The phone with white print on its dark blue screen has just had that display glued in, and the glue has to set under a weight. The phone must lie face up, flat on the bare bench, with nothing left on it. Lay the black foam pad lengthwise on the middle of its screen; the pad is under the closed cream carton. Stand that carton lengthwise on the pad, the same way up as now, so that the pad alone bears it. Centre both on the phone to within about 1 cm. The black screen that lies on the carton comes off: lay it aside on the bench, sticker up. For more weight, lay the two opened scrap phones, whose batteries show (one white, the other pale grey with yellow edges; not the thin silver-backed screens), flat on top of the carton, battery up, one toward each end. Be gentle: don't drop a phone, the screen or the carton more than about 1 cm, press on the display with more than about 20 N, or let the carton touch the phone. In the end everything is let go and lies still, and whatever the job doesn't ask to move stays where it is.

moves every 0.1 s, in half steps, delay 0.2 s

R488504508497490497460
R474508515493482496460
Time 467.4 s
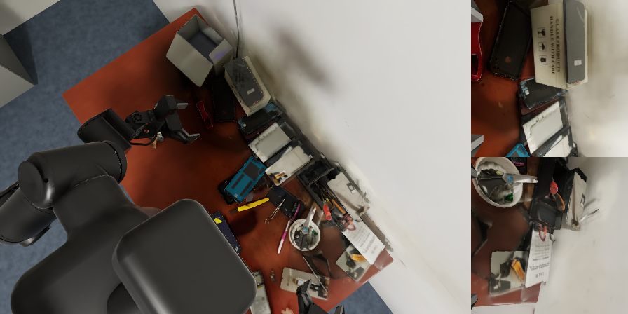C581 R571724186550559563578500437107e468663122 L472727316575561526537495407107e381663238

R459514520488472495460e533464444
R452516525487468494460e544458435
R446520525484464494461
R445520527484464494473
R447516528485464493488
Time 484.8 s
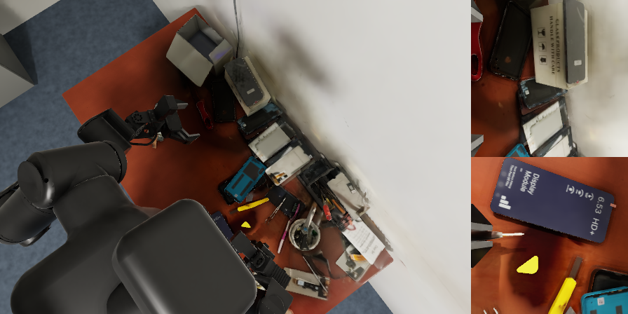C581 R516754211479596520570501572012e510674122 L472727316575561526537495407107e381663238

R510524498
R504508501
R500502503500500500514
R499502502500500500513
R499500502500500500511
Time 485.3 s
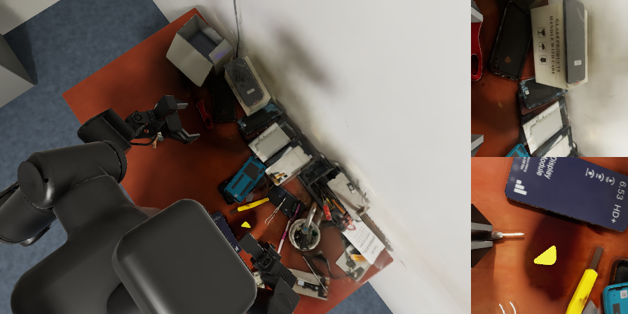C581 R521758210480596520570500571012e512674123 L472727316575561526537495407107e381663238

hold
hold
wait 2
R504478495
R506454490
R526440467
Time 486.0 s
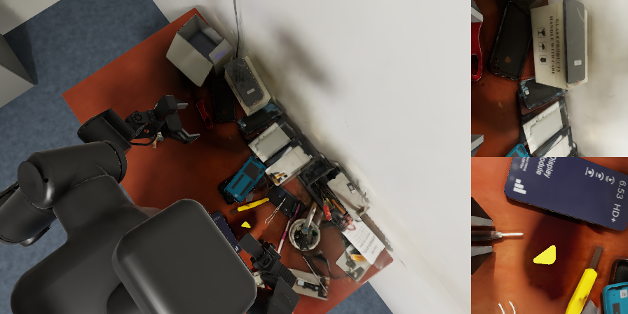C581 R521758210480596520570500571023e512673122 L472727316575561526537495407107e381663238

R540438445
R554442428
R556446427
R556458432
R551468438
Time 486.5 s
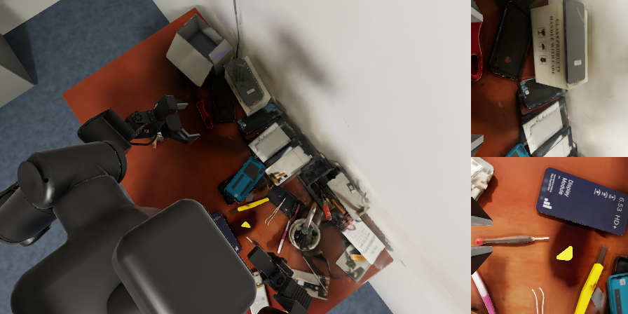C581 R528743200479596520570500571023e517663112 L472727316575561526537495407107e381663238

R543476447
R540476450
R537478455
R533482459
R525486466
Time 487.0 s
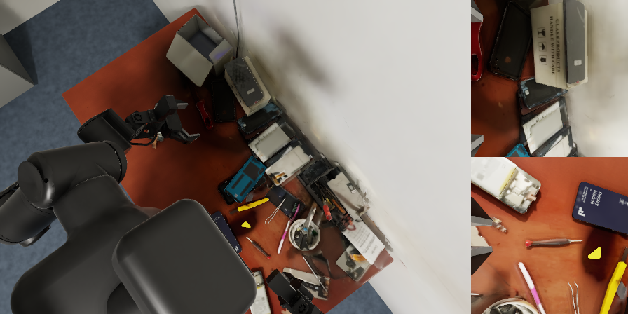C581 R540736187480596520570500571023e521649104 L472727316575561526537495407107e381663238

R517492478
R514494481
R513492482
R512494484
R509496487
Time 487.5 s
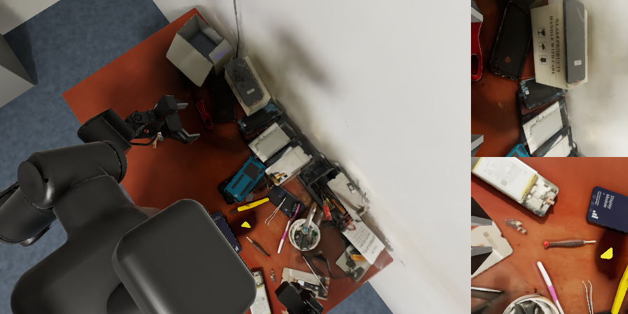C581 R545733181480596520570500571023e521643101 L472727316575561526537495407107e381663238

R508496488
R506496490
R506496490
R506496490
R505498491
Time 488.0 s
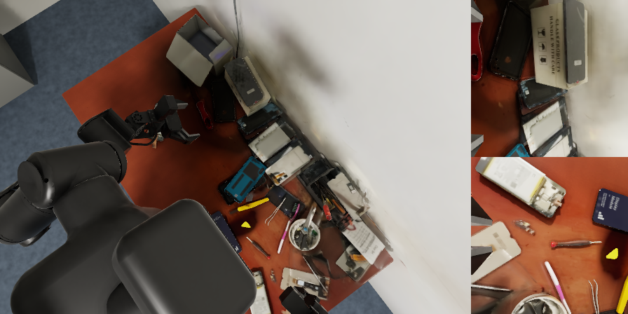C581 R547731179480596520570500571023e520642100 L472727316575561526537495407107e381663238

R501500496
hold
hold
hold
L506506478502510501483
L510512455502518504483
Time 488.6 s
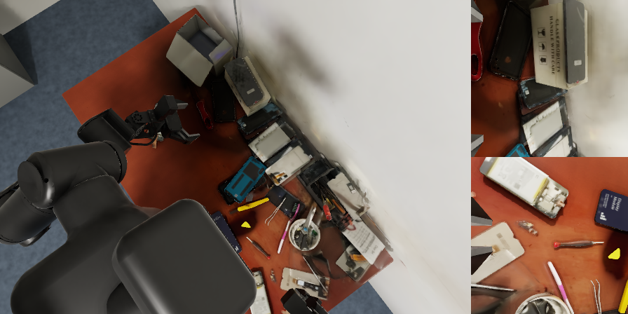C581 R548731178480596520570500571023e519641100 L472727316575561526537495407107e381662239

L511520435502526507487e458464543
L515520428502528507500e453460554
L508520438502524507500
L508518438502524507500
L512520434502526507500
